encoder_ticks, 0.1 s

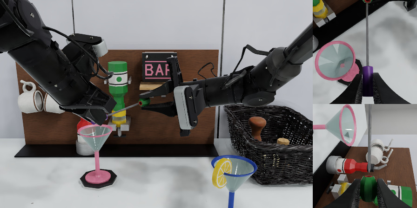R joints 19 130 -88 -77 -53 -38, 469 38 171, 29 93 -21, 10 18 98, 20. L joints -23 89 -51 -26 16 42, 364 125 173, 55 -37 -75, -61 -79 -6, 11. Camera -185 29 355, 96 -2 -28, -2 -100 0
2261,3533,1047,1175,1440,1614,20,1785,3057,1465,1748,2235,2521,11

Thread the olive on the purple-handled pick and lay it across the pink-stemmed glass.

2275,3523,1067,1187,1444,1597,18,1785,3057,1465,1748,2235,2521,0
